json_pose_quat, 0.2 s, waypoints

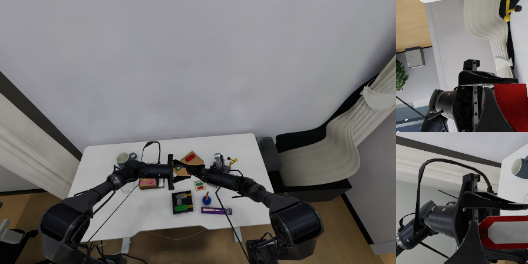R 296 -55 371, 44 89 -12, 18 -22 -96, 60. L 300 -37 352, 7 -92 -38, 98 1 18, 41. Camera -44 -66 1058, 61 -4 -79, -9 -100 -2
{"right": {"position": [0.296, -0.055, 0.371], "rotation": [0.621, -0.745, 0.075, -0.234], "gripper": 0.060}, "left": {"position": [0.300, -0.037, 0.352], "rotation": [0.444, 0.619, 0.553, -0.337], "gripper": 0.041}}

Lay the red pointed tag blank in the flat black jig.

{"right": {"position": [0.296, -0.056, 0.371], "rotation": [0.618, -0.747, 0.074, -0.235], "gripper": 0.053}, "left": {"position": [0.300, -0.036, 0.354], "rotation": [0.445, 0.619, 0.552, -0.337], "gripper": 0.023}}
